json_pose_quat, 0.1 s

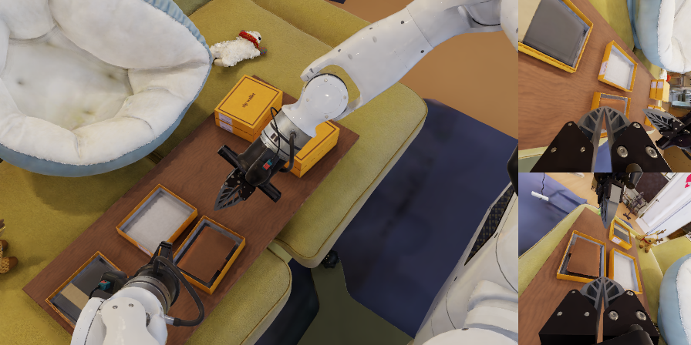R 472 -9 92, 27 74 -61, 87 8 49, 0. L 460 158 96, 34 -54 -77, 23 -74 63, 0. Camera 114 362 974, 32 -45 -83, -81 -59 0
{"right": {"position": [0.472, -0.009, 0.092], "rotation": [0.119, -0.528, -0.726, -0.424], "gripper": 0.000}, "left": {"position": [0.460, 0.158, 0.096], "rotation": [0.316, 0.925, 0.168, 0.128], "gripper": 0.000}}

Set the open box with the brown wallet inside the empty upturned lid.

{"right": {"position": [0.463, -0.007, 0.092], "rotation": [0.114, -0.529, -0.725, -0.426]}, "left": {"position": [0.448, 0.159, 0.094], "rotation": [0.317, 0.926, 0.161, 0.126]}}
